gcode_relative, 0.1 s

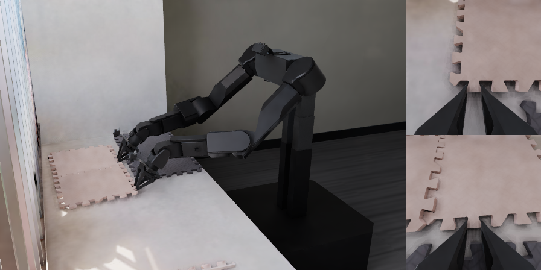R 786 -242 14, 67 -3 -74, -4 -100 1, 24. L 777 86 25, 64 3 -77, 3 -100 -2, 25. Base. Camera 1087 1617 801, -34 -88 -34, -93 36 0

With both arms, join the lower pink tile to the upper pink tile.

T1 G91 G1 X0.0 Y0.0 Z0.0 A0.0 B0.0 C0.0 S0.0
T2 G91 G1 X-1.1 Y0.1 Z-0.2 A0.0 B0.0 C0.0 S0.0
